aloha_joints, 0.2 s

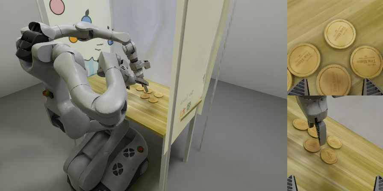R joints -138 -63 65 -167 114 -63 -55, 366 -255 224, 76 4 -65, 35 -87 36, 119. L joints -11 -5 112 -53 -139 52 31, 577 -147 80, 25 -20 -95, -57 -82 2, 84. Camera -397 -884 766, 67 52 -53, 61 -79 1
[-0.193, -0.087, 1.950, -0.926, -2.432, 0.907, 0.546, 0.70, -2.415, -1.091, 1.142, -2.922, 1.992, -1.100, -0.953, 0.99]

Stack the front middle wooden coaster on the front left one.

[-0.146, -0.142, 1.981, -0.839, -2.361, 0.914, 0.474, 0.70, -2.415, -1.091, 1.142, -2.922, 1.992, -1.100, -0.953, 0.99]
